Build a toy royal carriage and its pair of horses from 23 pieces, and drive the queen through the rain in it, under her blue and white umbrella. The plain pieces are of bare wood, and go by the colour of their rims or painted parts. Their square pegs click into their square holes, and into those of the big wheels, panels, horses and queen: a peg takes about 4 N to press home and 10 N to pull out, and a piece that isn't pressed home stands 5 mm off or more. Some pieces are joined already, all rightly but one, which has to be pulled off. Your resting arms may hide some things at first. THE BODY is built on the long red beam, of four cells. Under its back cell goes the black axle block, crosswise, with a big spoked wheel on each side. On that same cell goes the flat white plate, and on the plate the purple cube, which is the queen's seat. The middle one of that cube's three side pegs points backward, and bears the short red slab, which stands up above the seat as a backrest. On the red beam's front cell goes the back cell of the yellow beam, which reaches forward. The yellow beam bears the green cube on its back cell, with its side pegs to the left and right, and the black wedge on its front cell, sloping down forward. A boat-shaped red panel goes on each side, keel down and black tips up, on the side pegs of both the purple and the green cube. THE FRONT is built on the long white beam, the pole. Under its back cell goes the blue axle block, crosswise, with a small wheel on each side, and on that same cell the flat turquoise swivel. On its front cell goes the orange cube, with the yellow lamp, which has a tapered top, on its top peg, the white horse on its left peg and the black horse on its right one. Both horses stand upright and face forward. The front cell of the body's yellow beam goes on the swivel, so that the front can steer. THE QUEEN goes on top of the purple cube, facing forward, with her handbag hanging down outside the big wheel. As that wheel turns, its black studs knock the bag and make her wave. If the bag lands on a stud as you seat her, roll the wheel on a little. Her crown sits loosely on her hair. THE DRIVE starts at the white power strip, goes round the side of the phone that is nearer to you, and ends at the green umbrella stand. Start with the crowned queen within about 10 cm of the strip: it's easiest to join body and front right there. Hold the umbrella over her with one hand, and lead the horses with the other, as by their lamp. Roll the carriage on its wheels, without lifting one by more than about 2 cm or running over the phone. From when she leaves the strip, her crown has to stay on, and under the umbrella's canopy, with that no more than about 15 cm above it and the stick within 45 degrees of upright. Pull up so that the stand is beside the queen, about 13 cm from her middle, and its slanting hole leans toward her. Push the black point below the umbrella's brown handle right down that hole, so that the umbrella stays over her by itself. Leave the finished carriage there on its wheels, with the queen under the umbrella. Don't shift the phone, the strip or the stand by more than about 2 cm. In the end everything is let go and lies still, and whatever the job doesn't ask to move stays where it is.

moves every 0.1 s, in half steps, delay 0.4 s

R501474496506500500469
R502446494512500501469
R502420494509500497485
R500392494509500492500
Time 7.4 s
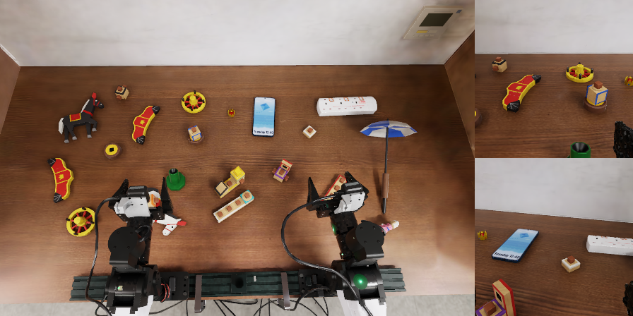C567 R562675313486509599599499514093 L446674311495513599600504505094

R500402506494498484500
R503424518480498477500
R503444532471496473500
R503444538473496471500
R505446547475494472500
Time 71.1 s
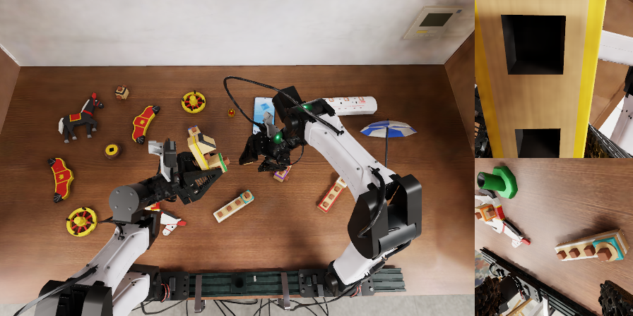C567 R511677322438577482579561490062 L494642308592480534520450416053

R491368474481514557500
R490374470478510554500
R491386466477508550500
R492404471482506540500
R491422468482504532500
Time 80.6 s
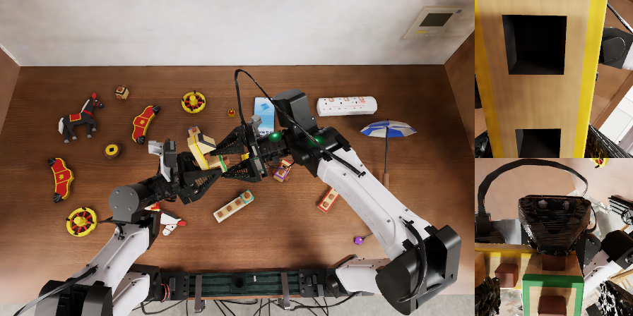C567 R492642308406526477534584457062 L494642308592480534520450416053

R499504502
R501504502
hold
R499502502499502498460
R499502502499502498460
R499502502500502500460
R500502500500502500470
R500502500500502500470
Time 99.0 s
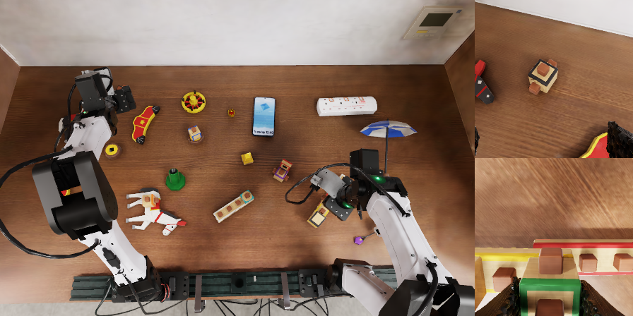C567 R571701303491598516565494576031 L409686384480563575596499527085

R501504498
R501504498
R501504498
R501504498
R501502496
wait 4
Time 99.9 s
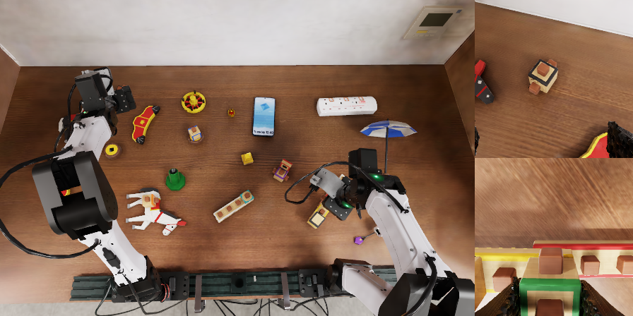C567 R571702303491599514565495576031 L409686384480563575596499527085

hold
R501506496496500501490
R500512494494500500490
R500516492492500500490
R501520488490500499490
R503518484488500499490
R502518480488500499490
R502518478488500499490
R503520476486500498490
R503520476486500498490
R503520476486500498490
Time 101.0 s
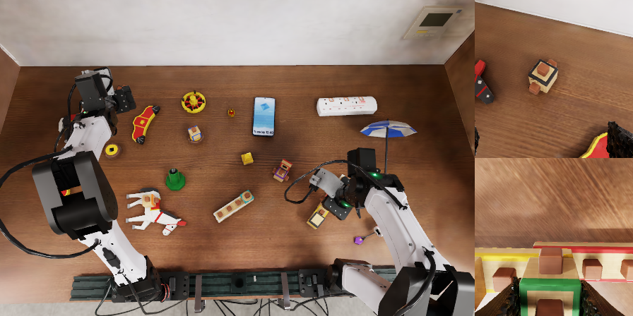C567 R571703303491599513565496576031 L409686384480563575596499527085

R500520477485500500490
R500520477485500500490
R501514484490500499490
R501510488494500500490
R501510490
R500508494496500501490
R500508494
R500510492
R501510490
R501510490
R501510490
R499508489
R499510489
R501510490
R501510490
R499510489
R499508489
R501508490
R501508490
R499504496498500499527
R500500500500500500527
R500500500500500500522
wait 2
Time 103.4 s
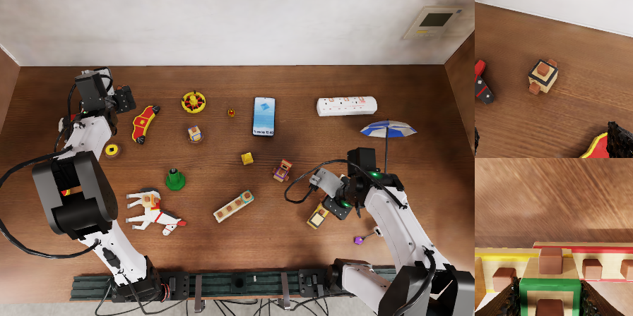C567 R571703303491599512565497576033 L409686384480563575596499527085

hold
R502476499511502499500
R505454497519502499500
R500424508521500498500
R493408523517500499500
R477416556511498499500
R462430579507496498500
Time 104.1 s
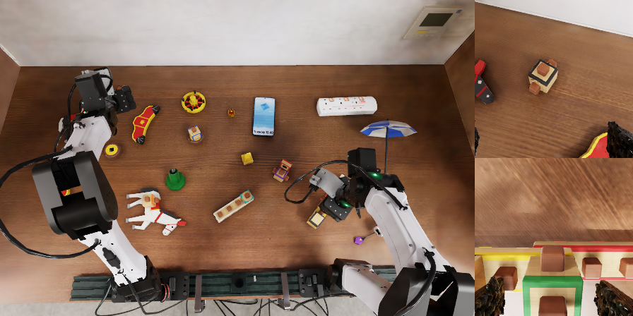C567 R571702303491599514565495576056 L409686384480563575596499527085

R458456571499496498500
R454474566495498496500
R449480568497498495500
R447486566497500495500
R443494560497500495500
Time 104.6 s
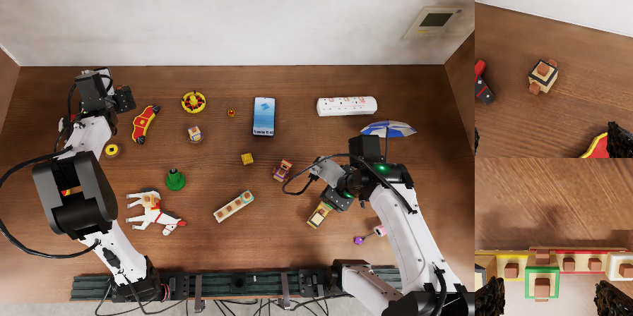C567 R567689308491598518562491578056 L409686384480563575596499527085

R439502557498500493500
R439506553500500494500
R440514549500502494500
R444514548503502497500
R450514544503502497500
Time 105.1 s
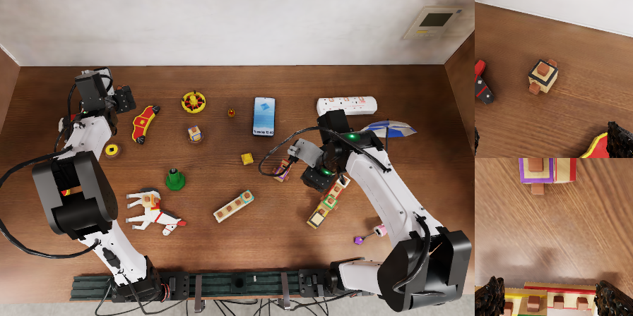C567 R555689320493599511557495582056 L409686384480563575596499527085

R463506535
R473508529507502498500
R478510527506502500500
R479512523
R482512518
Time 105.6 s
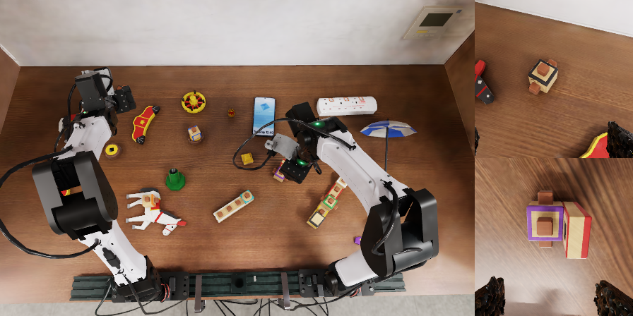C567 R544695325496600506555497583056 L409686384480563575596499527085

R485508516
R488508513
R491512510
R494516507
R497520503
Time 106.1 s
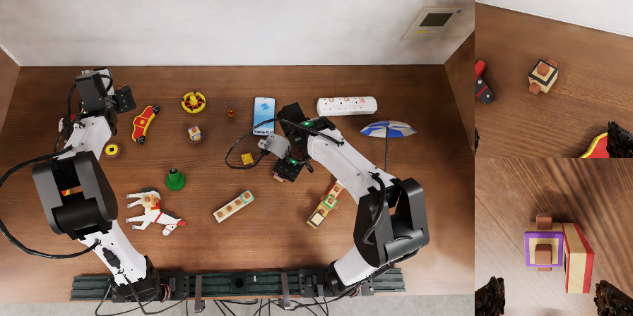C567 R541698328496600507555496583056 L409686384480563575596499527085

R498518499
R499514498
R498508499
R498508499
R498506499
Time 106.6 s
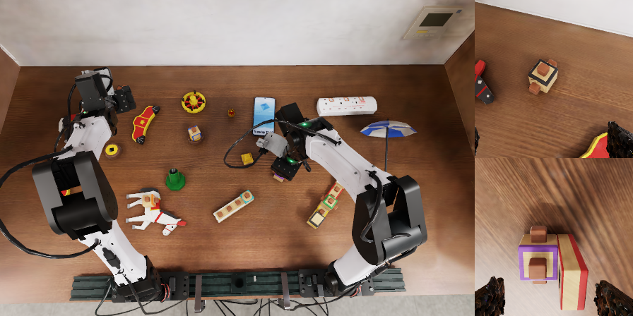C567 R539700330496599510555494583056 L409686384480563575596499527085

R498506499
R498506499
R498506499
R498506499
R498506499
R498506499
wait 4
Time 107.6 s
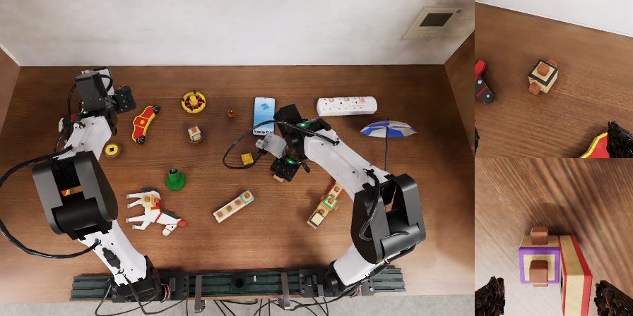C567 R539701329496600509556494583056 L409686384480563575596499527085

R500516500497500497522
R500530500493500496522
R502534499493500496510
R502530501492500498500
R502522501
R501518502496500499500
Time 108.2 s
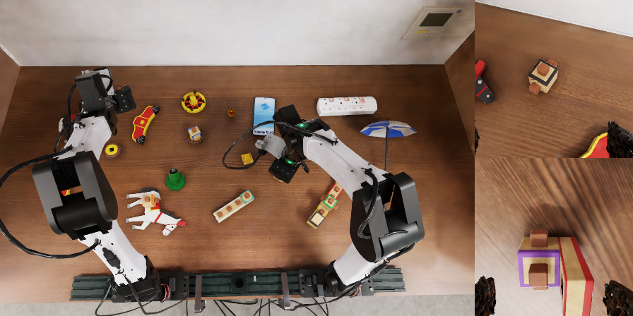C567 R539703329497600508556495583073 L409686384480563575596499527085

R501514502
R501510502
R502512501496500499500
R504514501
R504514501
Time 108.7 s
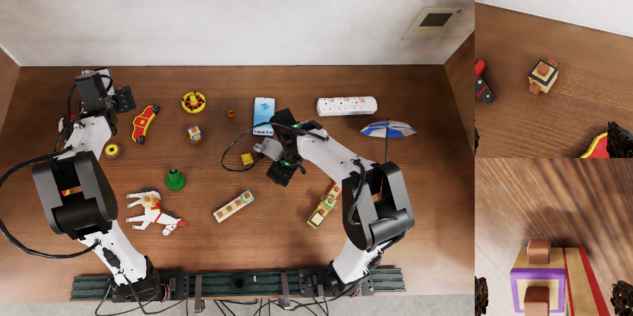C567 R539709329499600504555497583078 L409686384480563575596499527085

R501506504
hold
hold
hold
hold
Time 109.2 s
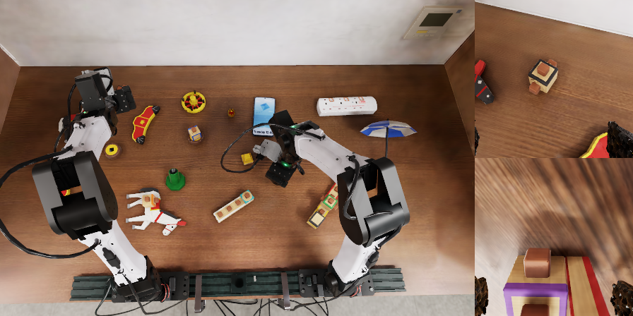C567 R539711329500600502555498583078 L409686384480563575596499527085

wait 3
R501498502498500499460
R502498501498500499460
R499498502500500500460
R499496504502500501460
R499496502500500500460
R499496502500500500460
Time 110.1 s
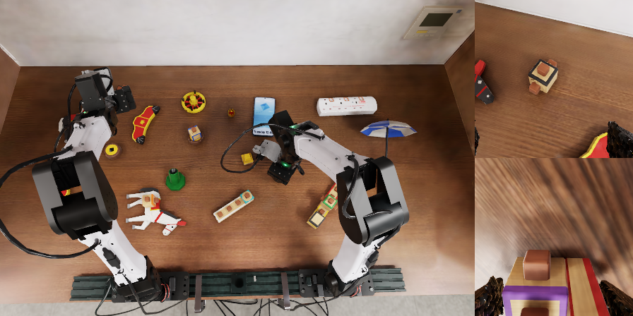C567 R539712329500600501555499583052 L409686384480563575596499527085

R499496502
R499496502
R499496502
R499496502
R499496504
R499496504
R499496504
R498496506
R499496504
R498496506
R498496506
R499496504
R498496506
R498470506508500502490
R498446506511500505490
R522416511513502504490
R545388524517502505490
R566392532521504506490
R572410532520502504490
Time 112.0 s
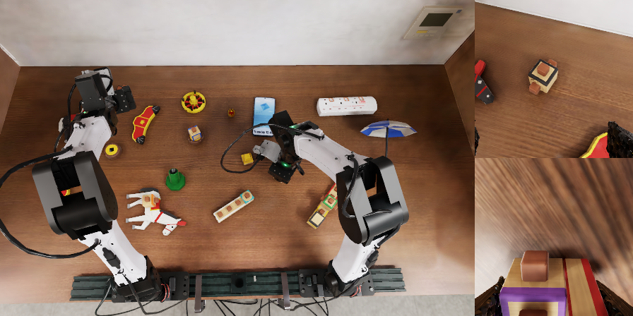C567 R540712328501600500555499583047 L409686384480563575596499527085

R572430517514498502490
R574442511515496500490
R577442508516498501490
R576444504515498500490
R579452492513498498490
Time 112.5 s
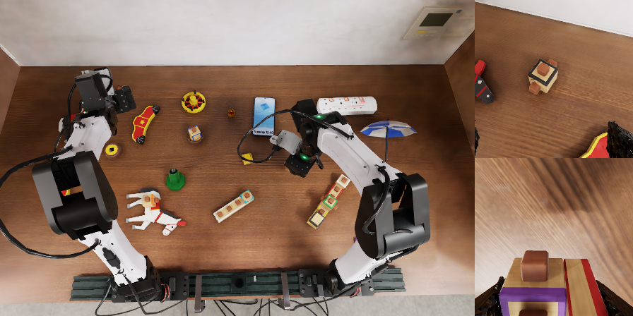C567 R551698330500600503560497580047 L409686384480563575596499527085

R581460488511496497490
R580464482511496497490
R579478471507496496490
R571490465506496495490
R561494464504496495490
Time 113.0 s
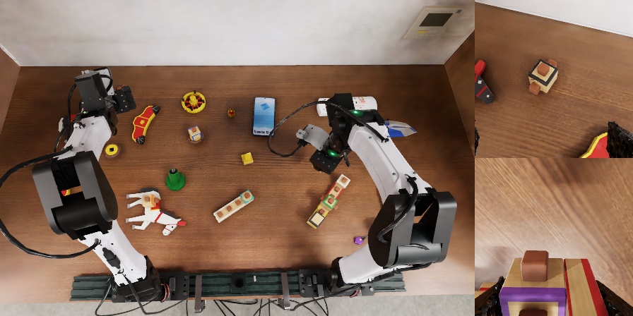C567 R569691330501600509564493577047 L409686384480563575596499527085

R545494474506494495490
R530502482507494496490
R520512487507494498490
R515516486505496497490
R512512487
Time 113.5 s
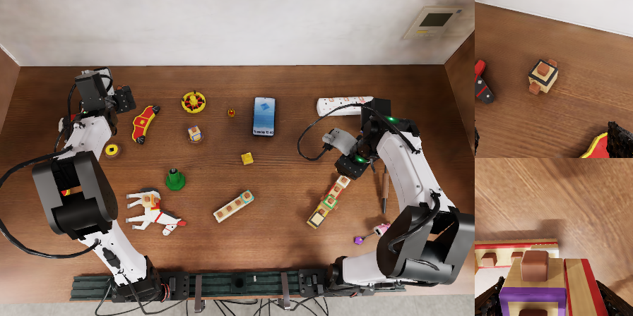C567 R583690326502599510566491575047 L409686384480563575596499527085

R508506488
R507504492
R506504493
R504506495
R504508495
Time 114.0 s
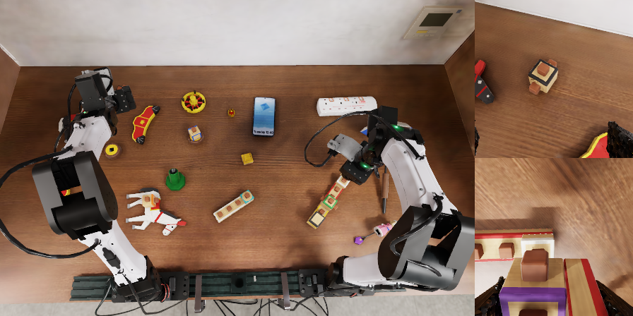C567 R586694324503599511565490575047 L409686384480563575596499527085

R502504494
R502500492
R502496492
R504496495
R504496495
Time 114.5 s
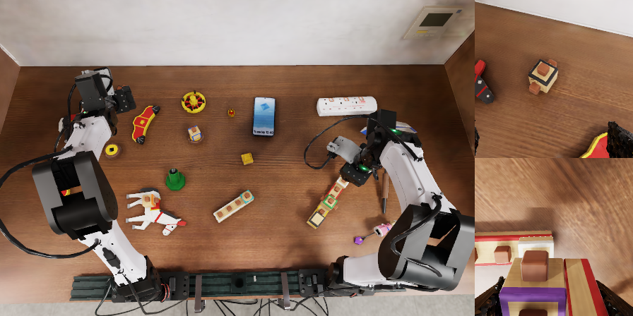C567 R587696324503599512565489575047 L409686384480563575596499527085

R504496495
R504496495
R504494495
R504494495
R504494495
R504494495
R504494495
R503494497
R501494498
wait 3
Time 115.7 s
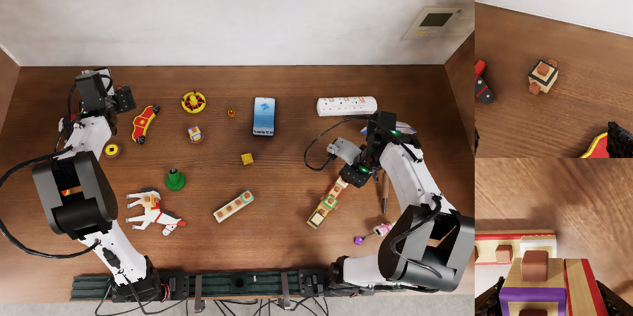C567 R587697323503599512564489576047 L409686384480563575596499527085

hold
R500506500498500499490
R502512501
R502514501496500501490
R500520500493500502490
R500526500491500502490
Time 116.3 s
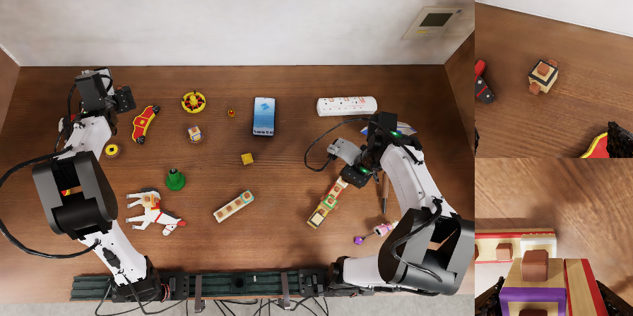C567 R587696323504599513564488576047 L409686384480563575596499527085

R501524498491500502490
R501524498491500502490
R501524498491500502490
R501524498491500502490
R501520498491500502490
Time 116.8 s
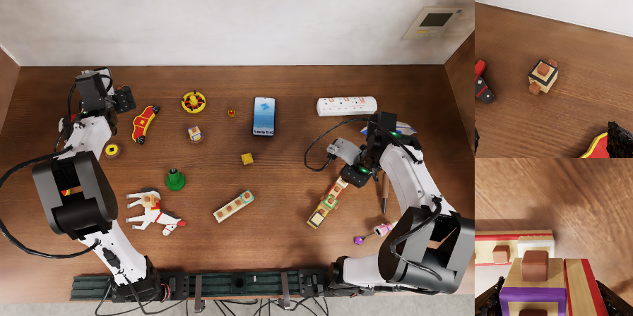C567 R587697323504599513564488576047 L409686384480563575596499527085

R501516498493500502490
R500514500493500502490
R500514500
R500514500
R500512500
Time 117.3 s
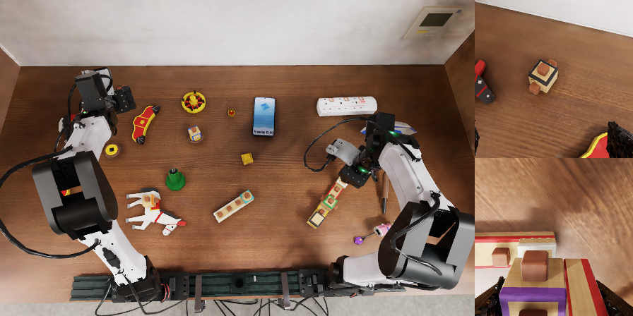C567 R587699323503599511564489576047 L409686384480563575596499527085

R500512500
R500512500
R502508501
hold
R501498502
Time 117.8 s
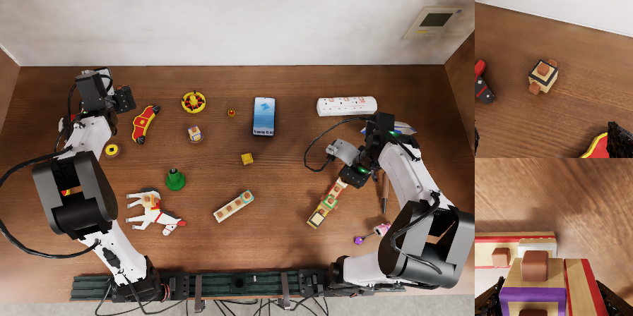C567 R587699323503599510564490576047 L409686384480563575596499527085

R501496502
R501496502
R501496504
R501496504
R501496504
R501496504
R501496504
R503498503
R503498503501502498490
R504498501
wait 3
R500504500498500499490
R498508499498500501490
R499510498
R499510498496500501490
R499510496
R499512496
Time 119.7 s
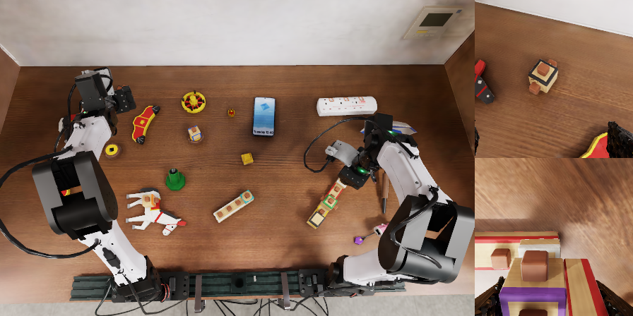C567 R587701323503600508564492576047 L409686384480563575596499527085

R497508497
R497504497
R497504497
R497506497
R497506497
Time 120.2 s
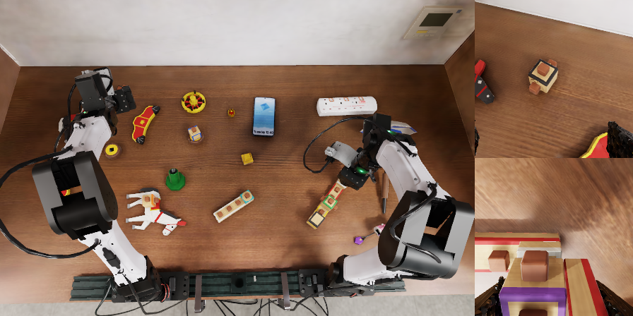C567 R588702322503600506564494577047 L409686384480563575596499527085

R497504497
R497506497
R497504497
R497504497
R497506497
R497504497
R497504497
R497504497
R499510498498500501490
R499514496496500501490
R500518494494500500490
R500522494493500502490
R498524491491500502490
R497524489491500502490
R498526487491500502490
R496528484489500503490
R496526484489500503490
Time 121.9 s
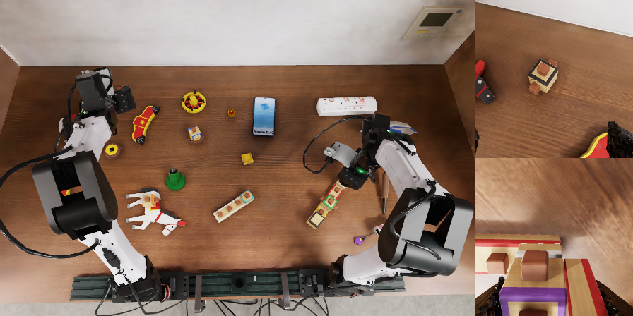C567 R588704322503600504564495577047 L409686384480563575596499527085

R496526484491500503490
R496526484491500502490
R496526484491500502490
R498520487493500502490
R497516491496500501490
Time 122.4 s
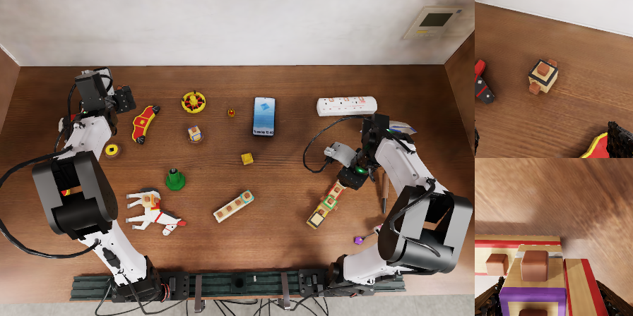C567 R588704322503600503564496577047 L409686384480563575596499527085

R498514493
R497512495498500501490
R497512495
R497512495
R498512493
R498512493
R500512494
R500512494
R500512494
R500512494
R500512494
R500512494
R500512494
R498508491
R498510493
R499500498500500500490
R499492502502500499490
R501490504
R501490504504500499490
R501488504
R501486504
R501486504
R501486504
R501486504
R501486504
R501486504
R501486504
R501486504
R501486504
R501486504
R501488504
R501490504
R501492504
R501494504
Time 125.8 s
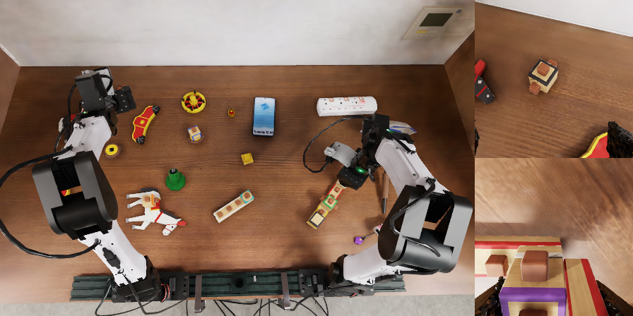C567 R588704323503600503564496577047 L409686384480563575596499527085

R501494504
R501494504
R501494504
R501494504
R501494504
R499494504
R499496504
R499496504
R499498504
R499498504
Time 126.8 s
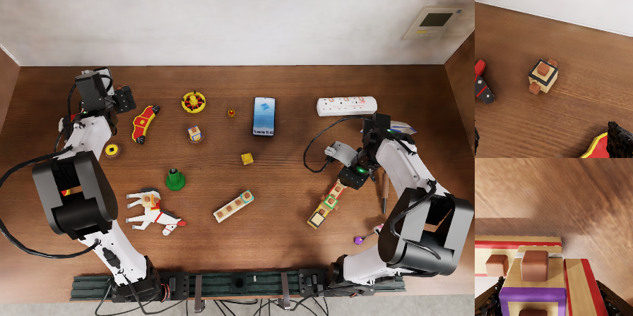C567 R588703323504600504564494577047 L409686384480563575596499527085

R499498504
R499498504
R499498504
R499498504
R499498504
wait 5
L494510513493514502476
L486520527487528502476
L481526542487540502489
L479530544489548503500
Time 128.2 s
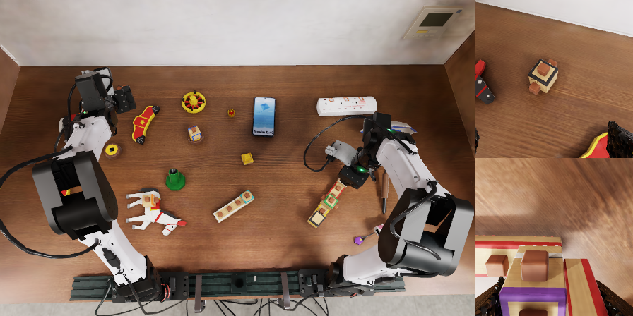C567 R588703323504600505564494577047 L409686384480563575596499527085

L486532542492554500500
L489528543496558499500
L493528539501560496500
L494530536504560495500
L501518525506548495500
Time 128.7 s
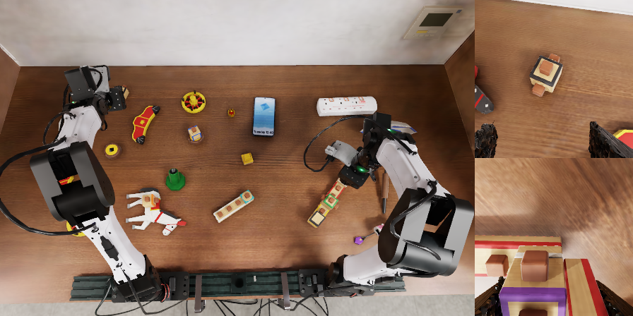C567 R588703323504600505564494577047 L404692388491571570599501512062

L507516525509538497500
L511512526509532497500
L512516524507528496500
L511520520506524495500
L507518512506518495500
